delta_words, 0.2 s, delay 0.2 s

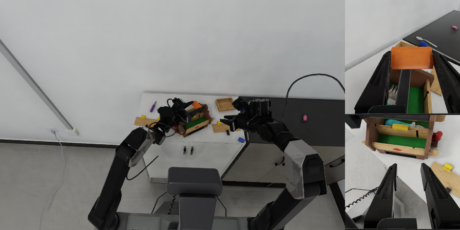R 232 727 473, -61 57 55, 75 19 64, 31. L 111 753 564, 81 -1 59, 59 -8 -80, 49. Camera 927, 0 83 56, 100 0 0

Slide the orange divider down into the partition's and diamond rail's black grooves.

R right 6 up 22 near 1 tipnear 8 cw 3 tipleft 7 close 1 L right 52 up 24 near 30 tipaway 7 cw 9 tipright 7 close 42
